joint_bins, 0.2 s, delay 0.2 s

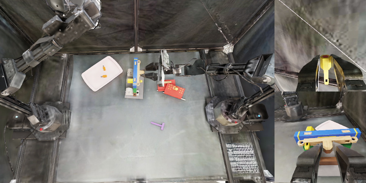R joints -35 5 42 133 40 -147, 196 -24 163, 11 96 -27, 99 -12 -2, 19. L joints 27 3 -21 65 75 -148, 372 154 461, 94 5 -32, 33 -11 94, 22. Camera -171 24 869, 35 -2 -94, -4 -100 1

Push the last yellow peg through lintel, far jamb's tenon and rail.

128 128 128 128 128 128 0 129 134 128 112 136 129 0
